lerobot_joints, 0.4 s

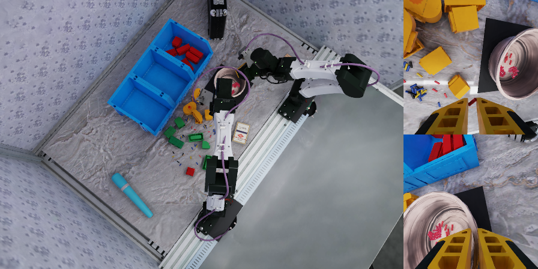R joints 12 60 20 -5 -2 24, 274 -238 66, 68 18 -71, -6 -95 -30, 6. L joints -58 107 85 -49 0 -68, 235 -51 109, 17 -27 -95, 18 -94 30, 9. Camera 87 285 1290, 11 -16 -98, -79 -61 1
{"right_j1.pos": 12.1, "right_j2.pos": 59.8, "right_j3.pos": 19.5, "right_j4.pos": -4.6, "right_j5.pos": -2.3, "right_j6.pos": 23.7, "right_grip.pos": 7, "left_j1.pos": -57.6, "left_j2.pos": 107.4, "left_j3.pos": 85.3, "left_j4.pos": -49.1, "left_j5.pos": -0.3, "left_j6.pos": -68.1, "left_grip.pos": 10}

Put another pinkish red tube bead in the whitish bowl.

{"right_j1.pos": 12.1, "right_j2.pos": 59.8, "right_j3.pos": 19.5, "right_j4.pos": -4.6, "right_j5.pos": -2.3, "right_j6.pos": 23.7, "right_grip.pos": 2, "left_j1.pos": -58.7, "left_j2.pos": 128.9, "left_j3.pos": 112.5, "left_j4.pos": -51.8, "left_j5.pos": 2.1, "left_j6.pos": -36.7, "left_grip.pos": 0}
